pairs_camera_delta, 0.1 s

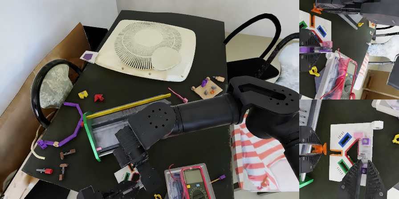R -85 221 654, -14 39 91, -83 46 -32, 18. L -54 310 590, 74 -9 67, 53 69 -49, 11. Camera 750, 0 -58 -82

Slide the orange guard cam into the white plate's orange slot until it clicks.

R: position x=-4 y=+4 z=+5 rotation rx=+0.1 ry=+0.9 rz=+1.2 grip=-18 | L: position x=+0 y=+0 z=+0 rotation rx=-0.1 ry=+0.0 rz=+0.0 grip=-11
